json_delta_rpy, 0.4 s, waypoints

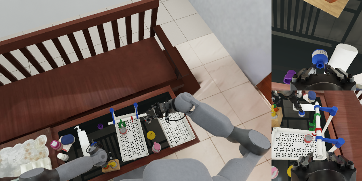R 468 -26 312, 10 58 -81, 95 19 25, 34. L 342 355 49, 41 29 -87, -58 82 0, 21. Camera 65 52 1461, 44 -1 -90, -3 -100 -1

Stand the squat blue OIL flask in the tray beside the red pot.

{"right": {"position": {"x": 0.0, "y": -0.1, "z": 0.1}, "rotation": {"roll": 0.0, "pitch": 0.1, "yaw": 0.1}, "grip": 0.39}, "left": {"position": {"x": -4.8, "y": -2.0, "z": 33.6}, "grip": 0.00}}
